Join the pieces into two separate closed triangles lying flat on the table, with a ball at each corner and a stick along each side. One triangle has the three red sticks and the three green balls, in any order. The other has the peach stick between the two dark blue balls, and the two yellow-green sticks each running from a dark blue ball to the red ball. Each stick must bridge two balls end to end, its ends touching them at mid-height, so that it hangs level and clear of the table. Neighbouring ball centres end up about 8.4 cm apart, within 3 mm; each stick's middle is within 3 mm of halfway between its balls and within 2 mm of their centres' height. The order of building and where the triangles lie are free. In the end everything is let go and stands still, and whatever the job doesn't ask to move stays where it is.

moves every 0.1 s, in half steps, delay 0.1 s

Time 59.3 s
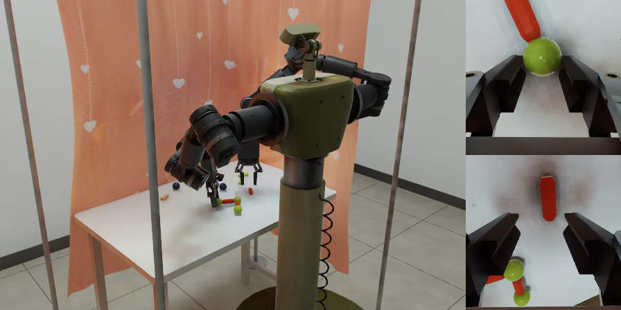C520 R517707714502599484600498499042e568574724 L482715682517598499490501401033e451649618

R505494523500490502500e502494500
R504496513500494500500e500496500
R501500504e500500500
hold
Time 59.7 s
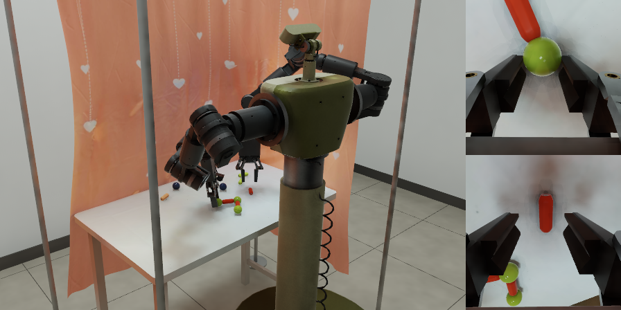C520 R518706719501599484600500505042e569573724 L482715682517598499490501401033e451649618

hold
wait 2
R504522501e497514506
R509566497500498500500e490544513
R509574491e490552513
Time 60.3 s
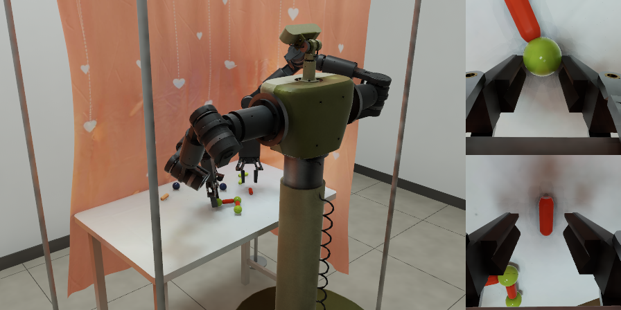C520 R518709719501599484600500506042e568574725 L482715682517598499490501401033e451649618

R505536495e495526507
R500508498
hold
hold
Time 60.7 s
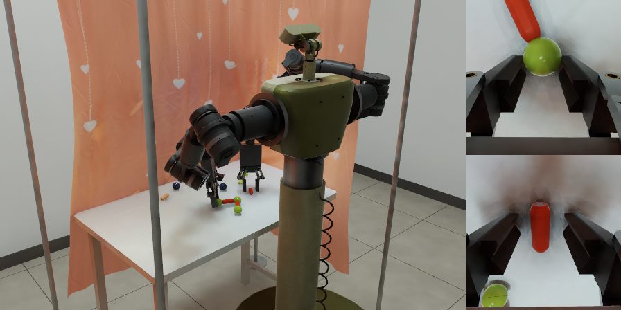C520 R520717718502599483600500507042e567580726 L482715682517598499490501401033e451649618

hold
hold
R500500500500498500467
R500500500500498500467
R500500500500500500476
